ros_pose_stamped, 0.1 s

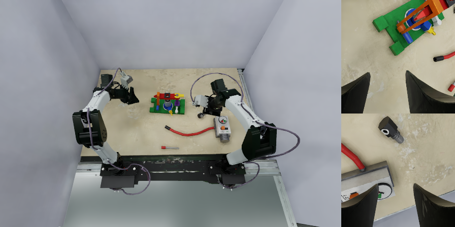R 311 -246 136, 28 18 -94, 95 -17 25, 52. L 392 226 141, 42 -69 -59, -64 -69 36, 53. Camera -163 8 966, 48 0 -88, -1 -100 -1
right_pose: {position: {x: 0.3114, y: -0.2465, z: 0.1356}, orientation: {x: 0.747, y: 0.643, z: 0.167, w: 0.023}}
right_gripper: {position: 0.0522}
left_pose: {position: {x: 0.3921, y: 0.2265, z: 0.1410}, orientation: {x: 0.855, y: -0.252, z: 0.333, w: 0.306}}
left_gripper: {position: 0.0535}

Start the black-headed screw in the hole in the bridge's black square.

right_pose: {position: {x: 0.3206, y: -0.2297, z: 0.1236}, orientation: {x: 0.665, y: 0.737, z: 0.109, w: 0.048}}
right_gripper: {position: 0.0528}
left_pose: {position: {x: 0.3951, y: 0.2508, z: 0.1499}, orientation: {x: 0.858, y: -0.154, z: 0.380, w: 0.310}}
left_gripper: {position: 0.0538}
